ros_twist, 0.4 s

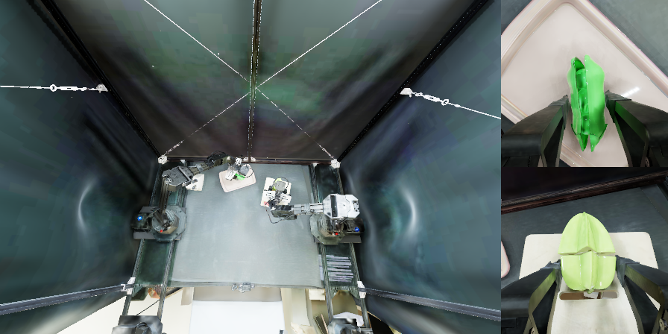R 199 -167 135, 83 -19 -53, -21 -98 1, 46. L 302 69 34, -13 -32 -94, -91 42 -2, 33. Camera -218 15 1241, 44 -2 -90, 2 -100 3

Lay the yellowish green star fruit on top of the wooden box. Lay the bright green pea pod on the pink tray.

right_twist: {linear: {x: 0.000, y: 0.000, z: 0.000}, angular: {x: 0.00, y: 0.01, z: 0.00}}
right_gripper: {position: 0.039}
left_twist: {linear: {x: 0.000, y: 0.002, z: 0.000}, angular: {x: 0.01, y: -0.01, z: 0.01}}
left_gripper: {position: 0.026}
